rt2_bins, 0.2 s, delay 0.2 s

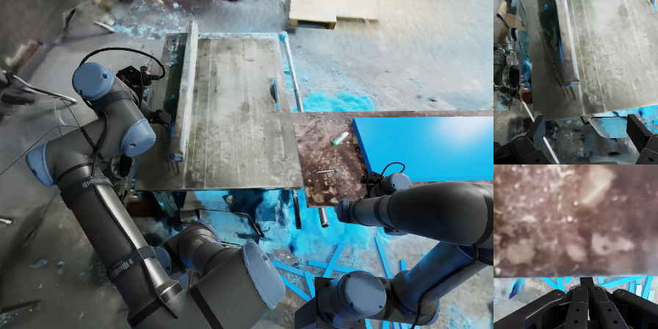R 380 -429 659, 17 2 -99, 14 -99 1, 0. L 375 360 1088, 46 -2 -89, 1 -100 2, 88. Camera -179 24 1732, 56 4 -83, 10 -99 2

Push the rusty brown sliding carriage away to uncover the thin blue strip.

0 144 131 128 128 128 128 255 128 128 128 128 128 128 0
